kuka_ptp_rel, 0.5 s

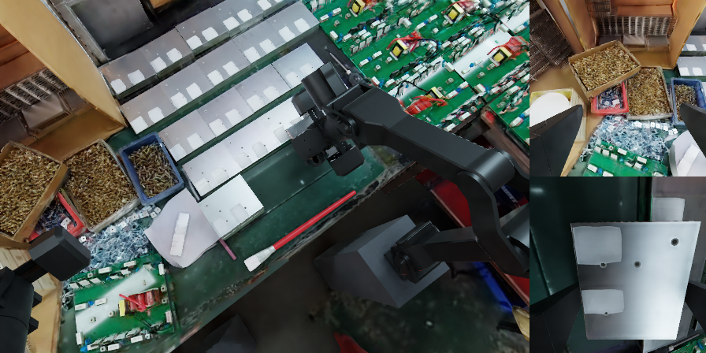R joints 2 88 53 -37 3 -89, 320 -261 55, 31 -4 -95, 95 0 31, 82. L joints 1 71 73 -44 0 0, 355 267 272, 75 2 -66, 2 -100 -1, 86. Camera 145 -3 747, 22 -15 -96, -56 -83 0

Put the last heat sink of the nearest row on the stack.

R: PTP_REL {A1 -0.36, A2 7.02, A3 15.43, A4 -18.97, A5 -0.48, A6 -0.47}
R: GRIP(66.3)
